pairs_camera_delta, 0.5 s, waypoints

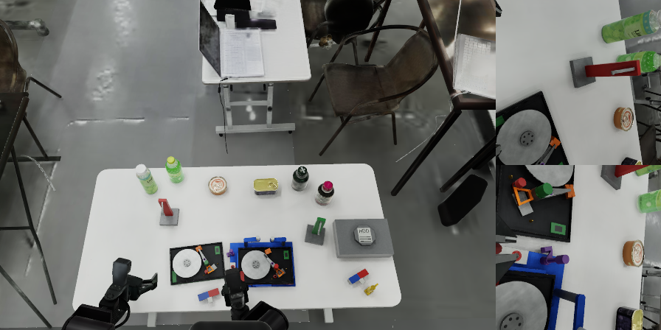R -57 394 1340, -16 -33 93, 98 -18 10, 11. L -356 355 1276, 19 -29 94, 97 22 -13, 105. Camera 1437, 0 -49 -87

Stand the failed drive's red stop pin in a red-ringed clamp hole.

R: position x=+1 y=+2 z=+2 rotation rx=-0.2 ry=+0.4 rz=-0.2 grip=-11 | L: position x=+0 y=+0 z=+0
